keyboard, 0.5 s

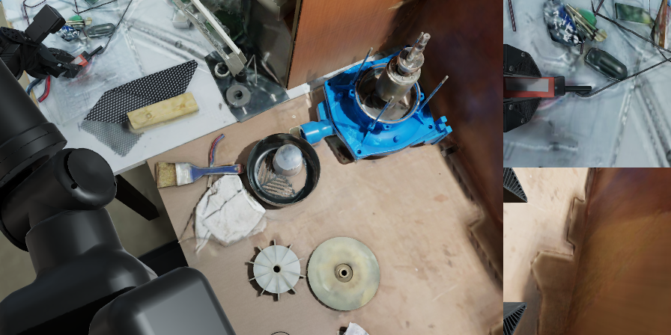R 426 881 -184, 61 58 54, 66 1 -75, 108. L -441 1047 541, 26 90 35, 67 9 -74, 26. Camera 1064, 0 97 26, 100 0 0

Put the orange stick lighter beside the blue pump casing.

L> r50 w1 x26
